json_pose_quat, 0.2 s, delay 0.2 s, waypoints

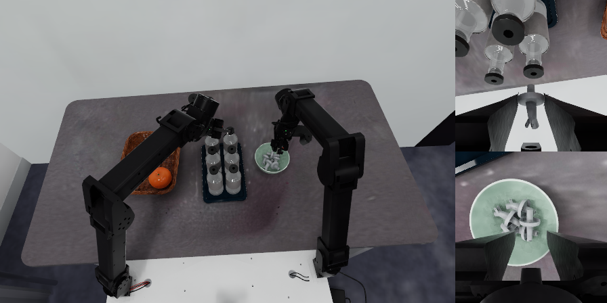R 413 -225 91, -2 17 -98, 94 -34 -8, 38. L 435 7 207, 58 -21 -78, 33 95 -1, 33. Camera -93 -15 920, 51 -3 -86, -9 -100 -1
{"right": {"position": [0.413, -0.225, 0.091], "rotation": [0.078, -0.816, -0.571, -0.041], "gripper": 0.038}, "left": {"position": [0.435, 0.007, 0.207], "rotation": [0.323, 0.155, 0.932, -0.057], "gripper": 0.033}}

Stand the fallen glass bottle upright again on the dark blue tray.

{"right": {"position": [0.412, -0.225, 0.090], "rotation": [0.077, -0.817, -0.571, -0.036], "gripper": 0.040}, "left": {"position": [0.442, 0.009, 0.194], "rotation": [0.308, 0.164, 0.936, -0.049], "gripper": 0.000}}
